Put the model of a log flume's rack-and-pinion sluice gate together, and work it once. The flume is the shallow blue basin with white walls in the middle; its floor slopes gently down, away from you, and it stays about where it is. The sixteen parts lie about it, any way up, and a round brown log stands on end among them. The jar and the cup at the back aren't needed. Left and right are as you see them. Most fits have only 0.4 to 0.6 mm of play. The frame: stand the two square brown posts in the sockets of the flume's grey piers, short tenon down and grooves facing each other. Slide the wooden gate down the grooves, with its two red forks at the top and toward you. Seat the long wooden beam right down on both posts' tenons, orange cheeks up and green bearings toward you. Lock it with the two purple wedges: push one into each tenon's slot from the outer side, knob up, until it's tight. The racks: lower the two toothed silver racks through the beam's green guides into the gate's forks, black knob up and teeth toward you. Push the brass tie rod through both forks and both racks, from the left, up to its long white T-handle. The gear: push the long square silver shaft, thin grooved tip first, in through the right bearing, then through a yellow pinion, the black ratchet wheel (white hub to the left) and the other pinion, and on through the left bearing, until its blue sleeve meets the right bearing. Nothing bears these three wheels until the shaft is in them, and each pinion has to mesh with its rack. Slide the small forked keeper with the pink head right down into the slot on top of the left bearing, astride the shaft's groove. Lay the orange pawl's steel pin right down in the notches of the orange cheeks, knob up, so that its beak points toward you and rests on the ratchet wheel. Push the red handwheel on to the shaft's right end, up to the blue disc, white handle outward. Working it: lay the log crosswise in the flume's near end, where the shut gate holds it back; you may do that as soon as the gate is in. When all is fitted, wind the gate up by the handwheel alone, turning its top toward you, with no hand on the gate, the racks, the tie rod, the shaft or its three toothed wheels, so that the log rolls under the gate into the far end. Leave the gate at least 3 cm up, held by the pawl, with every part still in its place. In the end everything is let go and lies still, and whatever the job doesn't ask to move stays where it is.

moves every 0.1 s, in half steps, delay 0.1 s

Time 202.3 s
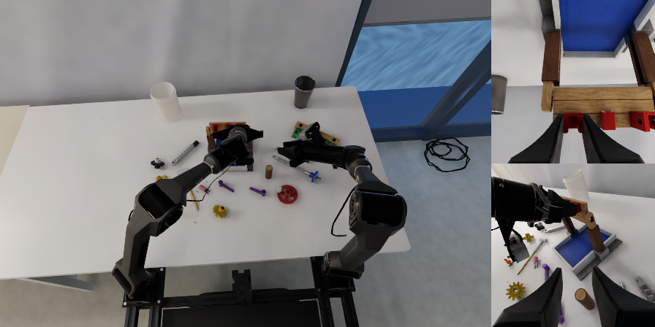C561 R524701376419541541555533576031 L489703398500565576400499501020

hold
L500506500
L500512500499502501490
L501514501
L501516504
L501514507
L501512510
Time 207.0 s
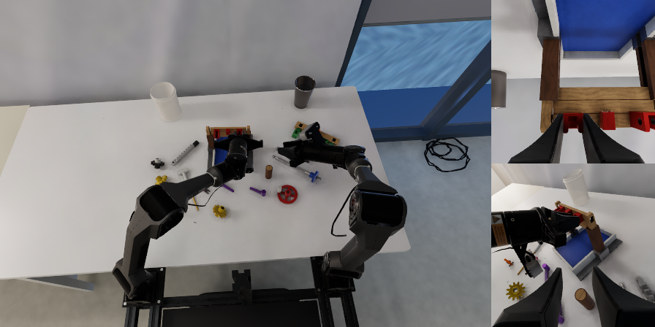C561 R524701376419541541555533576031 L489710397501551586400499502020

L496500501
L496502501
L496502501
L496502501
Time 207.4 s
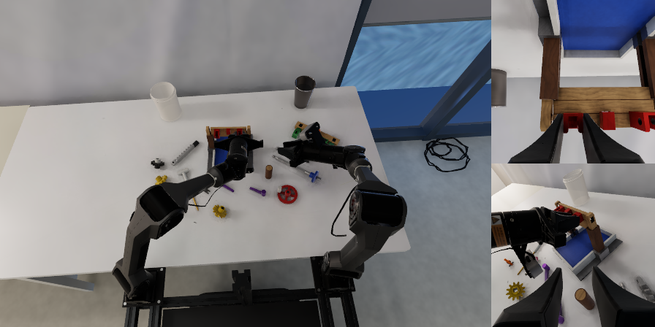C561 R524701376419541541555533576031 L489710396501551586400499502020

hold
hold
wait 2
L500514500
L501524499
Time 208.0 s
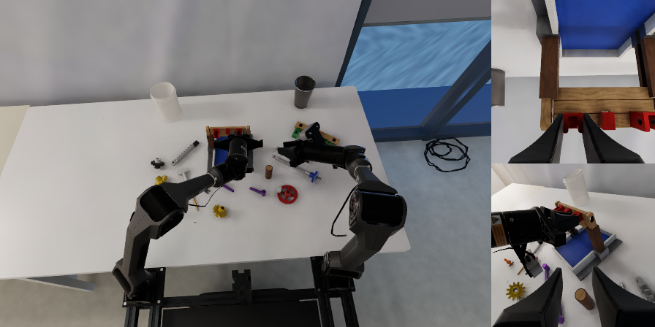C561 R524701376419541541555533576031 L489710397500550587400499501020

L501524499
L501526499
L503526500
L503526500
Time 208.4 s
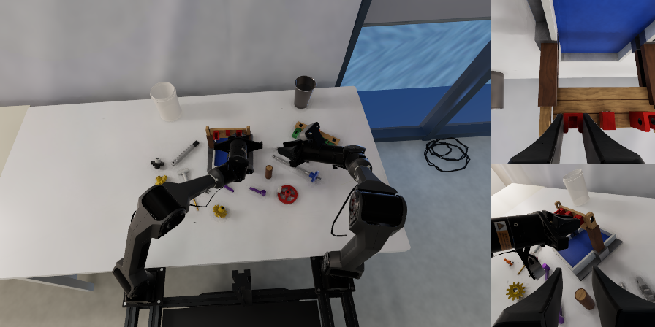C561 R524701376419541541555533576031 L488712397500550587400499500020

L504524499
L503524497
L503524497
L504522499
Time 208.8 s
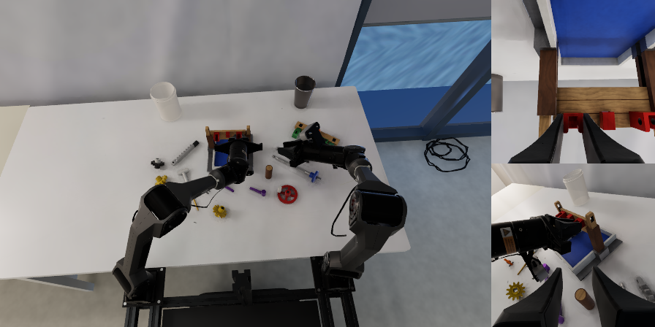C561 R524701376419541541555533576031 L488715397499550587400499500020

L504518499
L504514499
L503512500
L504510499
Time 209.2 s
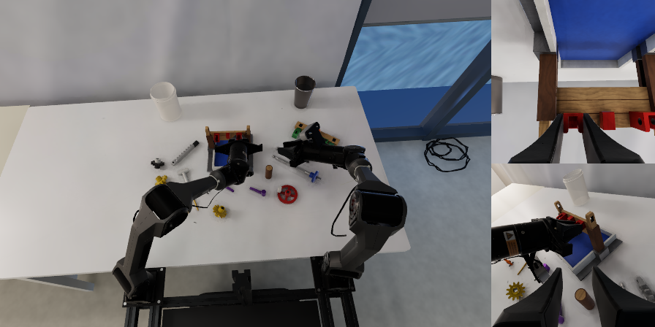C561 R524701376419541541555533576031 L488716397499550587400499500020

L504510499
L504510499
L504508499
L501506499
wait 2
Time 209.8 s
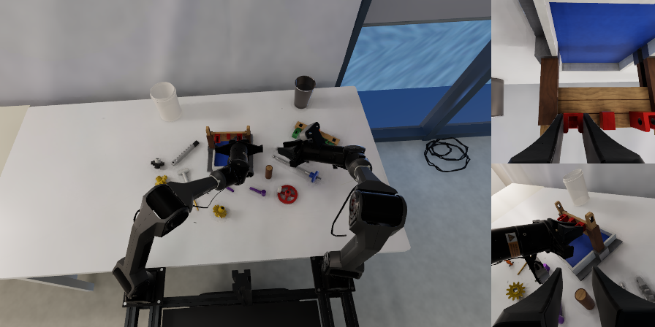C561 R524701376419541541555533576031 L489717396500550586400498501020

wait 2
L500512500
L500524500
L500534500
L499540501
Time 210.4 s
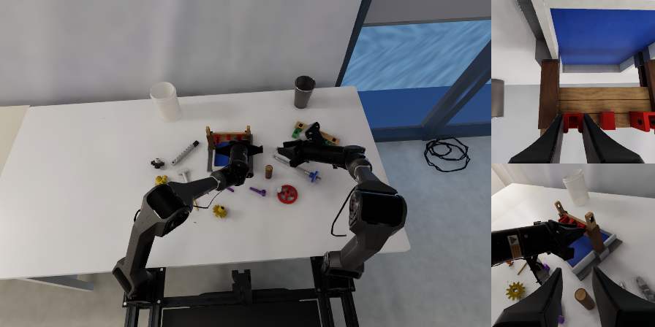C561 R524701376419541541555533576031 L489719396500550587400499501020

L500528500
L500524500501500499490
L500522500
L499520501
